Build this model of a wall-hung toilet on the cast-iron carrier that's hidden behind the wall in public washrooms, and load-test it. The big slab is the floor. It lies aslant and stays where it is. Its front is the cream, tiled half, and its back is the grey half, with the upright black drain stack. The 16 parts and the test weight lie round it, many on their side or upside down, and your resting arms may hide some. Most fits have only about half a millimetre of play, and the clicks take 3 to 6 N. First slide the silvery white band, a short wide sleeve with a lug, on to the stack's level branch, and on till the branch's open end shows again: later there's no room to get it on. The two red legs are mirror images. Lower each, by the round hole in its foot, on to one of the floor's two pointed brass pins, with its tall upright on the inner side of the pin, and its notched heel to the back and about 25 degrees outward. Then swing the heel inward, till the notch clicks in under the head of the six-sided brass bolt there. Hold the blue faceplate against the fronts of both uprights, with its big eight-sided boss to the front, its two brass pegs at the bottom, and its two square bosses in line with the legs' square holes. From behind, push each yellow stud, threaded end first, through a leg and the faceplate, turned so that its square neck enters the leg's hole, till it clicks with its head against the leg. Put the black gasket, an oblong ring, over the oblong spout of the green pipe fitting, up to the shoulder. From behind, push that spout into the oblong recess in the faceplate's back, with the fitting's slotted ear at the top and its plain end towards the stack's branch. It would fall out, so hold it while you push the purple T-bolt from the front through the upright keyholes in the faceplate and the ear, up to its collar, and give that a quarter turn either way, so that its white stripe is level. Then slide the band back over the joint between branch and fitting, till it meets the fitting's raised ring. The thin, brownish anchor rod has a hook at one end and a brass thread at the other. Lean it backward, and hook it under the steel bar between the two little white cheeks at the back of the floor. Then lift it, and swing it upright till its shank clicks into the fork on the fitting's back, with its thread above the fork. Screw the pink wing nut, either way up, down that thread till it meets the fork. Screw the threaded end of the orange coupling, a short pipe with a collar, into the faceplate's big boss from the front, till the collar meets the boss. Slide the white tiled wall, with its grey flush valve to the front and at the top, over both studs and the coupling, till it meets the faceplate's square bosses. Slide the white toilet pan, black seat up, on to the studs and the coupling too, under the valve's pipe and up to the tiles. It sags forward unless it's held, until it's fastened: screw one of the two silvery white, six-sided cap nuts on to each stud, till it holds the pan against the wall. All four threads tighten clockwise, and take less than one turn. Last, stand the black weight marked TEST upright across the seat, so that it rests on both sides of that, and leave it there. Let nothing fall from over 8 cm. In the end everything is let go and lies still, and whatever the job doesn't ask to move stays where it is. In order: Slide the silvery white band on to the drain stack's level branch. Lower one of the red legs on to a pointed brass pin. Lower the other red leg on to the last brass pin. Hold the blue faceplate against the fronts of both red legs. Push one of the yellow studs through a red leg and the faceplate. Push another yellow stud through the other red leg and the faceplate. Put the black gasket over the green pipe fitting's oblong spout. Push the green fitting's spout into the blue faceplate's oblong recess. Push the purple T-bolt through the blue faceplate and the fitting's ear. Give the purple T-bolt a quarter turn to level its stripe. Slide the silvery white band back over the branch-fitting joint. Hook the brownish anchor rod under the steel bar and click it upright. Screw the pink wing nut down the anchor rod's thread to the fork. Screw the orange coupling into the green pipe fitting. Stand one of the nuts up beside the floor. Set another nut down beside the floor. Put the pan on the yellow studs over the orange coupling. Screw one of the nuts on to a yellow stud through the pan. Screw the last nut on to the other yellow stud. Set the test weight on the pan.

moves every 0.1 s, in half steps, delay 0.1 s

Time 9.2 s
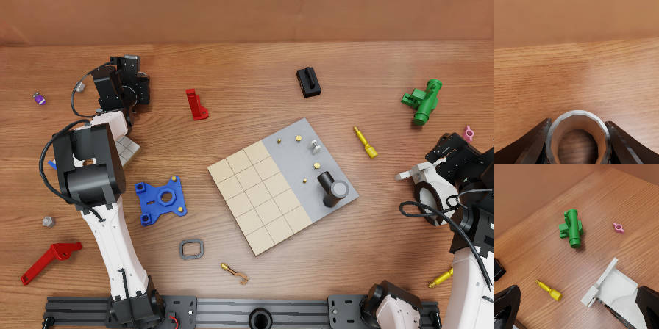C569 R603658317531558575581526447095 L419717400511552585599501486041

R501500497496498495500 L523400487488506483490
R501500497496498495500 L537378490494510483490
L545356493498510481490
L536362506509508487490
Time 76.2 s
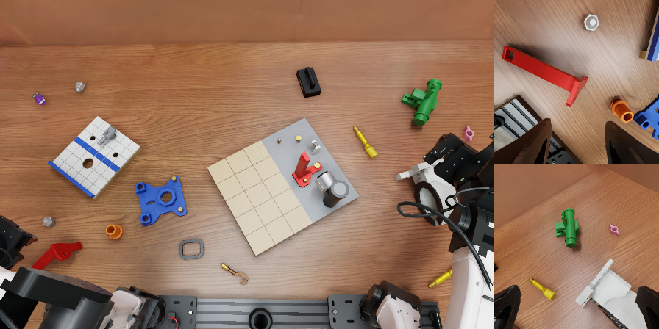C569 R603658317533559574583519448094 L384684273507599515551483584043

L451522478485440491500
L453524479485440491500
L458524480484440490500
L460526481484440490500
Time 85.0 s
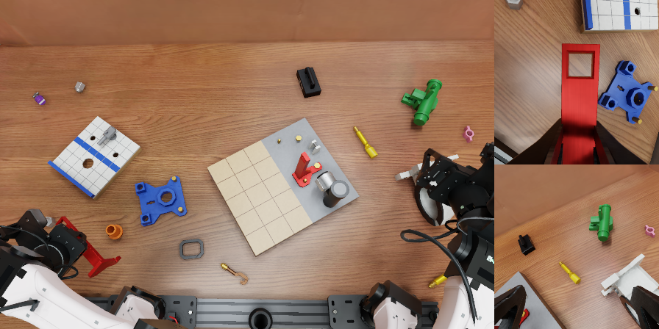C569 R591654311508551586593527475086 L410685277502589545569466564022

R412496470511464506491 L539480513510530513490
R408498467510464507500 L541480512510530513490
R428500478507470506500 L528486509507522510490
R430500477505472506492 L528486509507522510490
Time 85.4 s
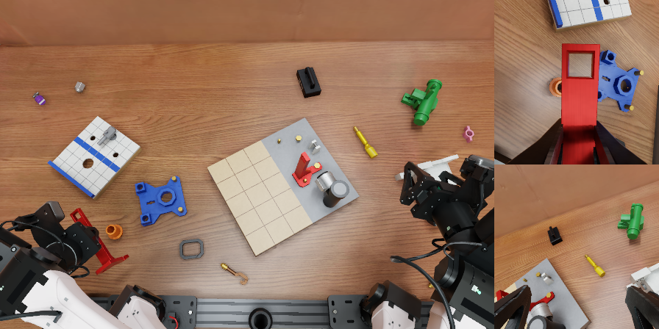C569 R580652306495545589595530490078 L416683279503587549579467552022

R422502474505472506492 L534486511507526510490
R410500466508470507495 L541480512509530511490
R438502475505480506500 L526484510507520510490
R449506479501486508491 L528486509507520510490
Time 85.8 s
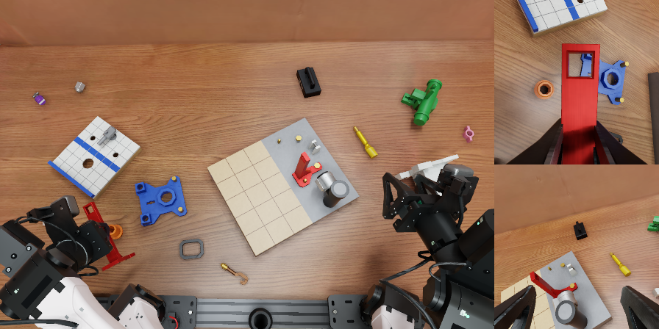C569 R566650302479540589595531509070 L422680282506584554587470538022

R452510482500488509492 L531486510508522512490
R452508480500488509500 L532486512508522512490
R469508485499496507500 L522486510507516510490
R478508490498500505491 L518486510506512508490
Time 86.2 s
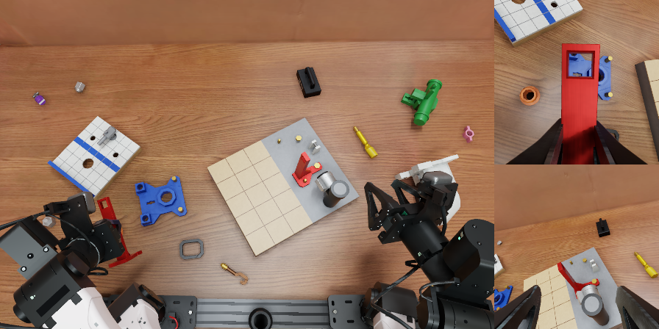C569 R556649298467537587592533521062 L429678283509582557593473524022

R486508493500502504491 L515488509504510509490
R492508497500502504495 L513490509503510507490
R495508498 L507492506503506507490
R492508497499502503500 L504492505501504508490
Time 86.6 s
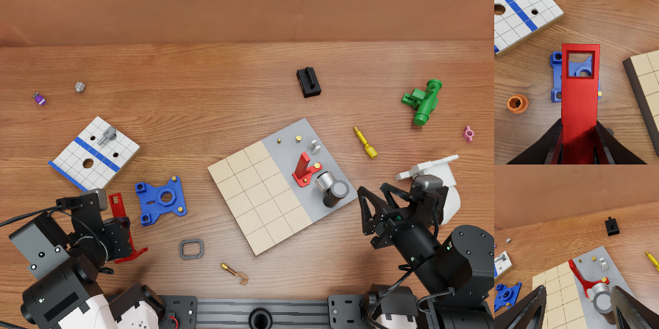C569 R552649297464535586591535524054 L433677285512580559596475515022

R492506497501502502500 L504492505502504510490
R495506498501502502500 L502492505502504510490
R495508498 L498492505502500510490
R500508500 L493496503500498509490
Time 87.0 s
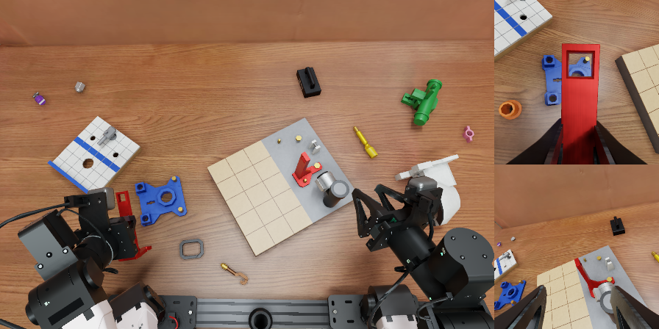C569 R550649296461535586590535527054 L436675286514578561597476508022

R503508503 L487496501499494507490
R506508504 L483498501498494505490
R505508502 L486498502498494505490
R503508501 L486498502498496505490
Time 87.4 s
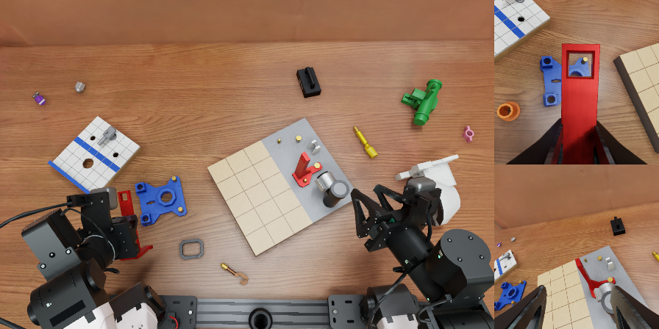C569 R550649296462534586590535526054 L437675286514578561597477507022

R503508501 L486498502498494505490
R503506501 L486498502498496505490
L490496502
L493496503
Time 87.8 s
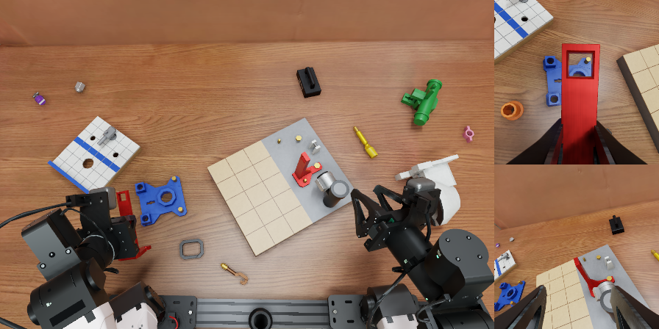C569 R550650296463535586590535525054 L436675286513579560597478508022

L495494502
L496492502
L499492503
L499492503
L499492503
L501492502
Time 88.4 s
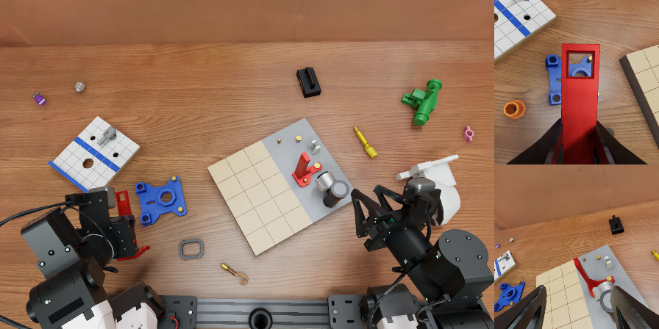C569 R550650296463535586590535525054 L435676286512579560597479509022

L500496500
hold
hold
R480498494503494501492 L526490508507514506490
R459496488503488503492 L550482514514528511490
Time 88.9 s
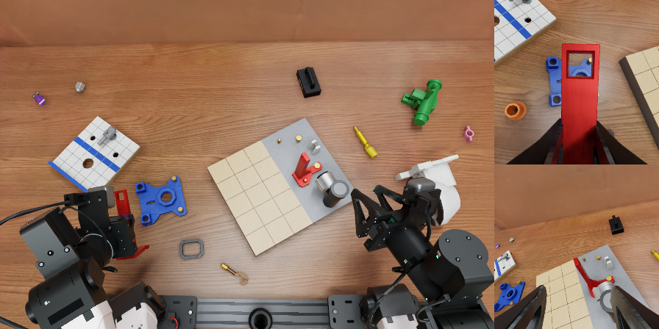C569 R549650296462534586590535525052 L435675287511579560598480508022

R445494485504486505487 L569476517518534516490
R449496490504490505491 L568480515518532516490
R447498495507492506495 L559486513516526515490
R443500500507492506500 L547492512513520514490
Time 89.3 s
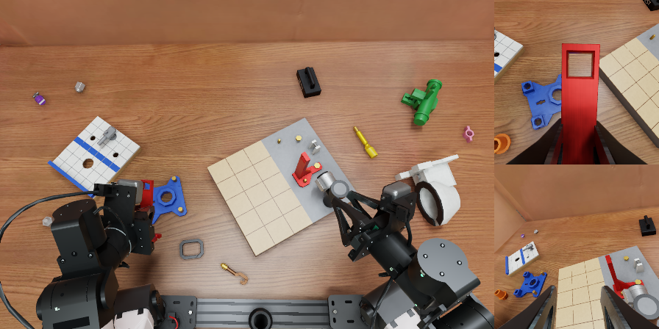C569 R537648292447529580583536542038 L447669291521572566598489481022

R452504502503494503500 L532500508509512511490
R448510511503492501500 L530502508510512513490
R435512516504484500500 L535500510513516514490
R435516512504482498500 L531504510511516515490
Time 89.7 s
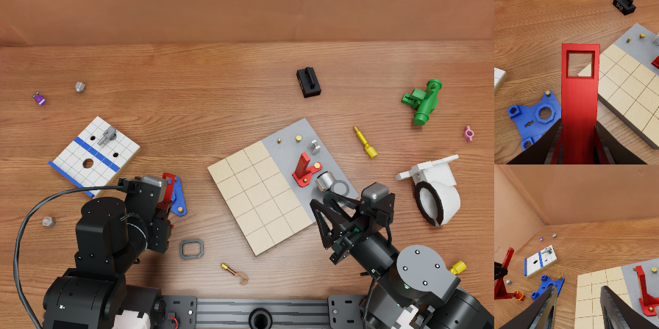C569 R527645292439521577577538551037 L456666294528567569594496466022

R440524512502478495500 L534508511512518517490
R442520513505476496500 L542508516514524520490
R446518516506474495500 L552510518517530523490
R449524519506474493500 L552514518518532525490
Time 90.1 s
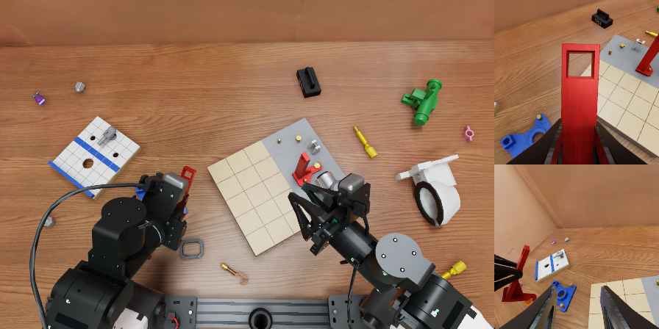C569 R518646295433515572571539558037 L465661297535560572588505452022

R465522509503478492500 L551514516520532526490
R478518499500484491500 L550516514521534528490
R486510493499488494500 L550518513522536529490
R492506497500492496500 L550518513524536529490
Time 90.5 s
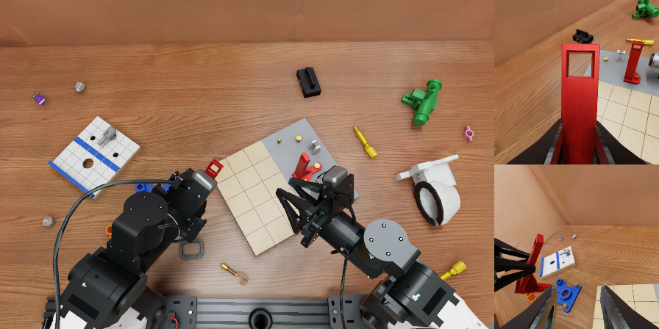C569 R513648297427515567567537564037 L476657301545553572576520439022

R493506499500494496500 L551518510526538528490
R496506500502496495500 L549520506528538527490
R496504500 L548522505528540527490
L548522500527542525490
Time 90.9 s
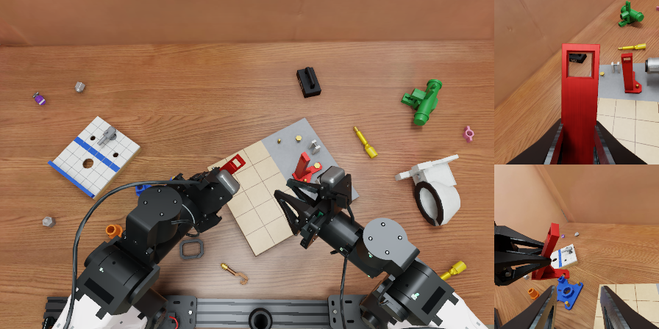C569 R513648297426516565566536566037 L484654305552545573563538432022

L547522501527542525490
L543522498529542524490
L540522497530542522490
L535526495527540521490
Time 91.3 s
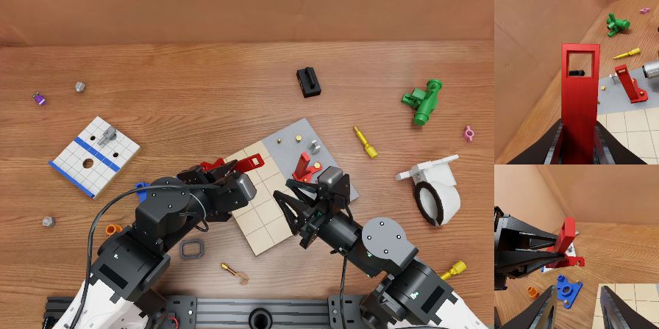C569 R512649297426517565566535567037 L492652308561538569546555430022

L526526490521534517490
L520526491520530515490
L518526492519528513490
L516526493519528513490
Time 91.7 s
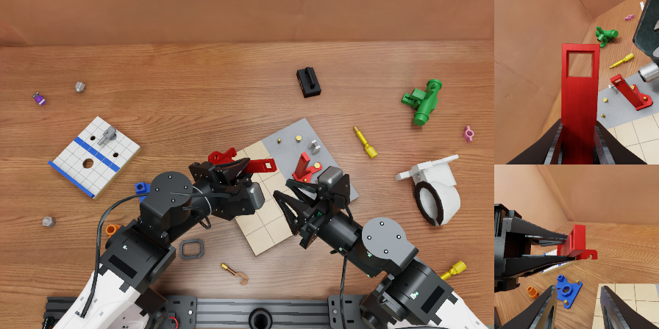C569 R512649297426517565566535567037 L497651309570532564531567433022

L516528493524532513490
L516526491528536514490
L514528487531538515490
L512530483533542514490
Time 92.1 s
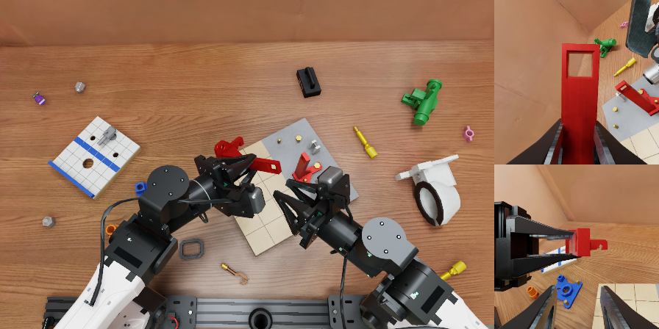C569 R512649297426517565566535567037 L499649310577526559520578441022

L510530482523532512490
L506532480511522510490
L504530480503514507490
L501526487500508504490
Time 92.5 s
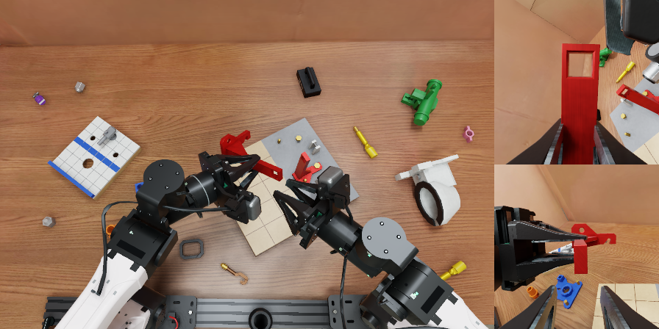C569 R512649297426517565566535567037 L501650310583522551509586449022

L498528490497504503490
L497528493
L498520495
L498508496
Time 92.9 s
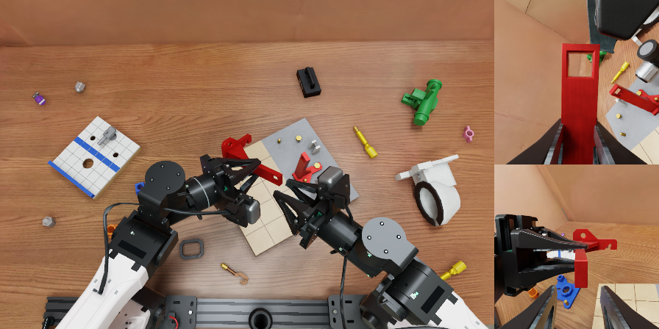C569 R512649297426517565566535567037 L501652309584524550507585448022

hold
hold
hold
hold
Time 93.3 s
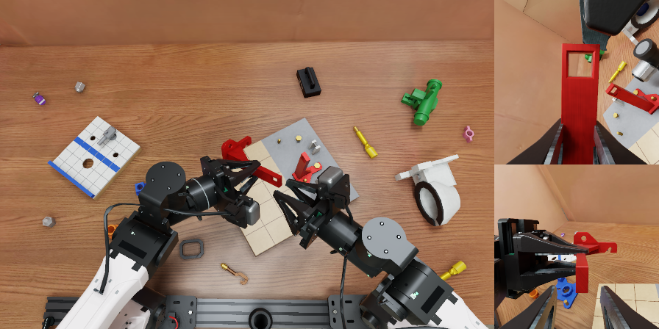C569 R512649297426517565566535567037 L501653309584524549506585448022

hold
hold
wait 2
R488502512500500500491
R477502521500500500491
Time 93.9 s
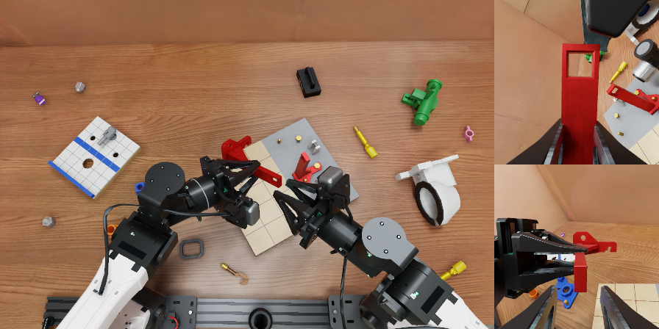C569 R512648297426516565566535567035 L501653308584524549506585448022

R471506524
R474502520
R481492515
R484488514
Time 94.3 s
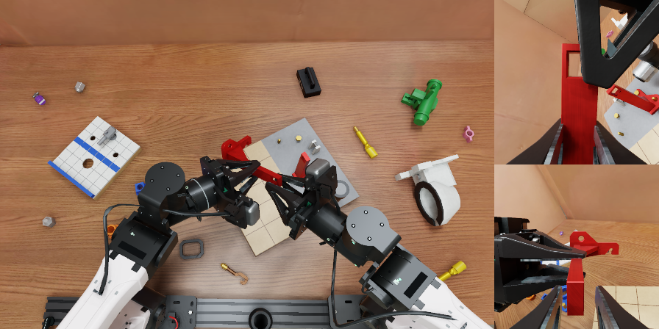C569 R508651301426519565566535566029 L501653308584524549506585448022

R485484511
R490480507504500505500
R490480507504500505500
R488478508504500505500
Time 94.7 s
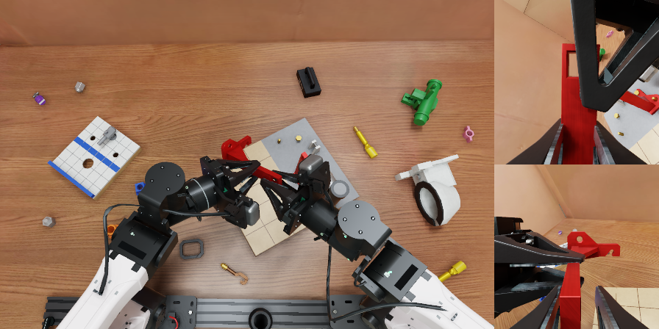C569 R506652303426519565567535566029 L501653308584524549506585448022

R485482511
R490482507
R495480502504500505494
R496480500503500503494
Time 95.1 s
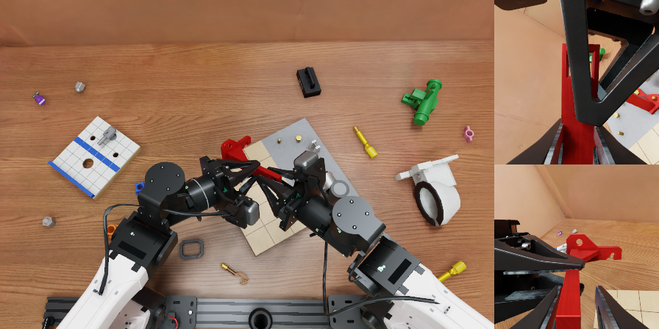C569 R504653305426519564567535566027 L501653309584524549506585448022

R497482499
R497480499
R497482499
R497486499
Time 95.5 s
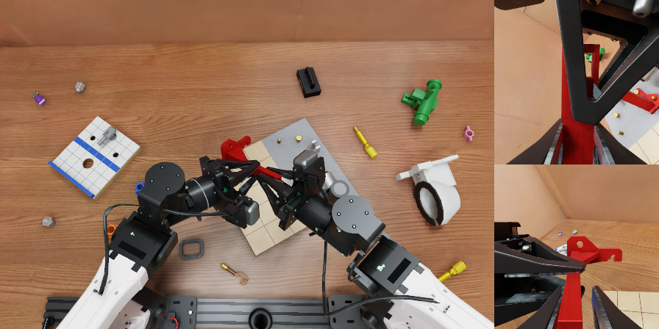C569 R504652305426519565566535566024 L501653309584524549506585448022

R497494499503500501486
R499498498501500502486
R499498498500500500493
hold
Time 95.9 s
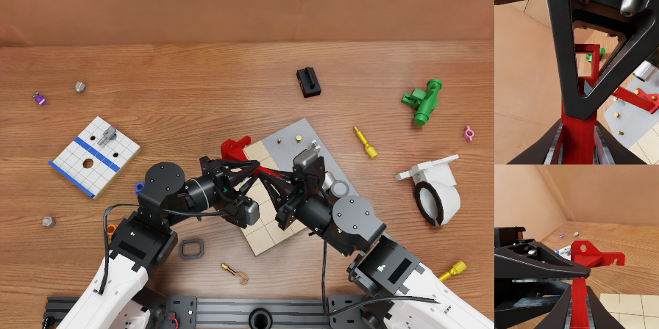C569 R504651305426518564566535566010 L501653309584524549506585448022

hold
hold
R500500500500502500490
R500500500500502500490
R500500500500500500491
